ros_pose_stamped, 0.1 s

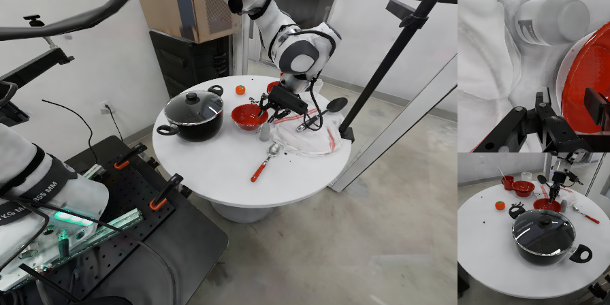R 651 -138 46, -15 37 -92, -31 86 40, 43. Camera 129 -381 472, 49 43 -76, 63 -78 -4
pose: {position: {x: 0.6511, y: -0.1384, z: 0.0464}, orientation: {x: 0.169, y: -0.964, z: -0.201, w: 0.044}}
gripper: {position: 0.0426}

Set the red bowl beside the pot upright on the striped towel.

pose: {position: {x: 0.6517, y: -0.1386, z: 0.0425}, orientation: {x: 0.177, y: -0.964, z: -0.197, w: 0.039}}
gripper: {position: 0.0428}
